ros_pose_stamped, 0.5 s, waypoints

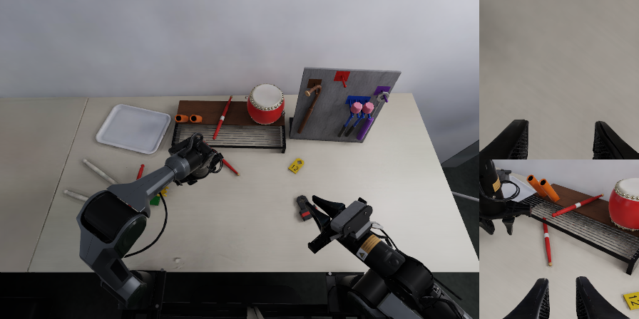R 178 -160 267, 73 59 -35, 63 -77 0, 17. L 334 156 84, 15 17 -97, 58 -81 -5, 39. Camera 0 0 850, 45 3 -89, 2 -100 -2
right_pose: {position: {x: 0.1782, y: -0.1604, z: 0.2671}, orientation: {x: -0.774, y: -0.277, z: -0.536, w: 0.190}}
right_gripper: {position: 0.0165}
left_pose: {position: {x: 0.3336, y: 0.1563, z: 0.0837}, orientation: {x: -0.946, y: -0.303, z: -0.099, w: 0.057}}
left_gripper: {position: 0.0389}

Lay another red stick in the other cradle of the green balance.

right_pose: {position: {x: 0.1782, y: -0.1603, z: 0.2670}, orientation: {x: -0.774, y: -0.276, z: -0.537, w: 0.189}}
right_gripper: {position: 0.0160}
left_pose: {position: {x: 0.3602, y: 0.1091, z: 0.0762}, orientation: {x: -0.912, y: -0.389, z: -0.118, w: 0.048}}
left_gripper: {position: 0.0394}
